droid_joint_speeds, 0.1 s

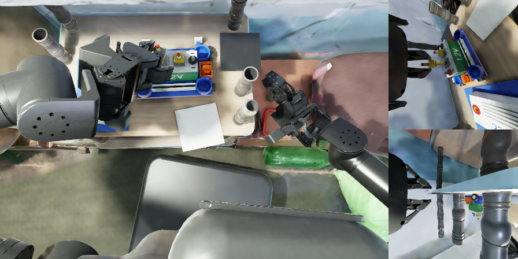R joints -6 -53 50 -95 48 -4 -29, 450 -160 6, 76 65 0, 0 0 100, 28. L joints -115 68 -126 -138 -65 -18 -47, 440 158 176, 69 -24 -68, 38 92 6, 25. Camera 168 55 730, 16 1 -99, 5 -100 0

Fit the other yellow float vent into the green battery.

[0.00, 0.00, 0.00, 0.00, 0.00, 0.00, 0.00, 0.73, 0.07, -0.01, -0.04, 0.01, -0.09, 0.07, 0.00, 0.87]
